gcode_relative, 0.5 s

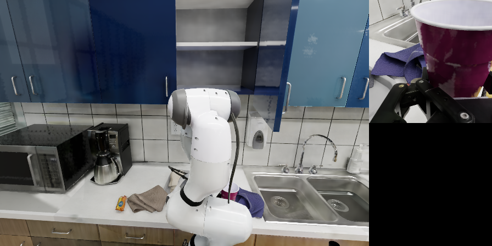R 350 -136 129, 49 -82 -28, -86 -51 -2, 69. Camera -463 37 781, 95 6 -29, 7 -100 0

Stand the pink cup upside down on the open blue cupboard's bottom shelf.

G91 G1 X60.1 Y21.2 Z45.2 A15.6 B-20.0 C-5.0 S68.7
